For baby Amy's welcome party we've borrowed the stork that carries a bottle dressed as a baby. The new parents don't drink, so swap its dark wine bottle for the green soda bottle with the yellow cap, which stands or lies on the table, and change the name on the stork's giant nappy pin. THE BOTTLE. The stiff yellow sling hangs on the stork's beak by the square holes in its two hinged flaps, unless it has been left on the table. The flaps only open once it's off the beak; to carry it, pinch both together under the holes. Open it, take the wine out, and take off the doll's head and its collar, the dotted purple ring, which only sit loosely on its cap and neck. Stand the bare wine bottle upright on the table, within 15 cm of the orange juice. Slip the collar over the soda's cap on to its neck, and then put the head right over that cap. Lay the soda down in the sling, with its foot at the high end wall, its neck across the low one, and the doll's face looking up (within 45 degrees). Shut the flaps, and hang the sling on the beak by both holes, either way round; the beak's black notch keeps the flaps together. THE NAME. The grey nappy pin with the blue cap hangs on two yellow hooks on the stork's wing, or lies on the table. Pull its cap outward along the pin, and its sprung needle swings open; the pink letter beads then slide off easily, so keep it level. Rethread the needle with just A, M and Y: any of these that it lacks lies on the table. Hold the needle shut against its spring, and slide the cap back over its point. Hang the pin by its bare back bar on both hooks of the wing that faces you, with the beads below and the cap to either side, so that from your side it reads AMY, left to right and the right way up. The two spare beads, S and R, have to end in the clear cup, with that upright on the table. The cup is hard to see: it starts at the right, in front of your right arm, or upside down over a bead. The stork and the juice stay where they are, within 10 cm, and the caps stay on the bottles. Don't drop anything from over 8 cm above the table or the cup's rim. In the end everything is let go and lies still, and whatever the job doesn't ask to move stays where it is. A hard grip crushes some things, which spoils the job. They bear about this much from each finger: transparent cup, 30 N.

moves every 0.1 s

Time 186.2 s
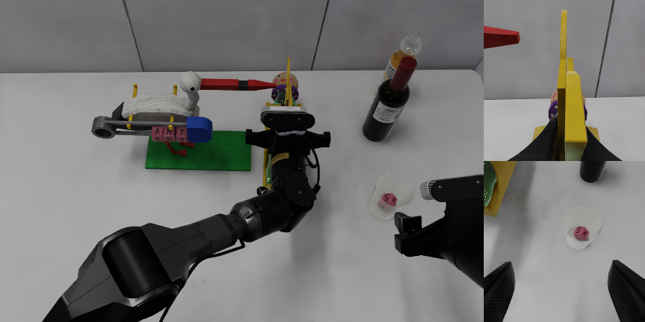C562 R564658308491576564599500514069 L518678367504530595600499496009

L493462502506498501492
L497462501507501500492
L500461501507502500492
L501460501507502499492
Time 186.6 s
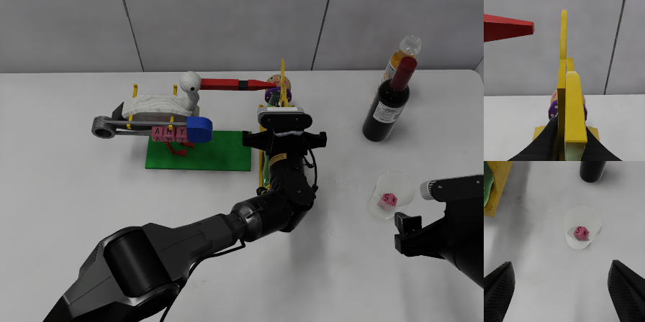C562 R564658308491576564599500514069 L517679367501531595600501498009

L501458502508502499492
L501458502508502499492
L501458502508502499492
L501462501507502499492
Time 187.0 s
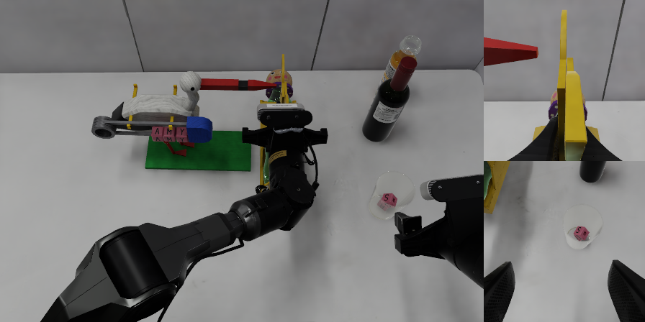C562 R564658308491576564599500514069 L517676368502529596600500498009

L501471501506501500492
L501485501503501500492
L501496500
L502502500
